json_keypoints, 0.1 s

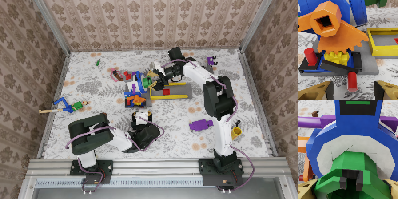R 401 20 142, -13 89 -44, 99 13 -2, 62. L 254 63 72, 97 3 -25, 3 -100 -1, 42. Camera -158 1 948, 49 3 -87, 0 -100 -3
{"right": {"points": [416.7, -86.7, 194.3, 360.6, 14.9, 142.9, 442.4, 25.6, 141.2]}, "left": {"points": [138.2, 59.8, 102.0, 255.0, 32.0, 71.3, 253.4, 94.0, 71.8]}}

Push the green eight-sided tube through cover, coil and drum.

{"right": {"points": [416.9, -82.7, 194.4, 381.0, 20.6, 140.7, 422.6, 26.0, 139.7]}, "left": {"points": [138.3, 59.8, 102.2, 255.1, 32.2, 71.6, 253.5, 94.0, 72.0]}}
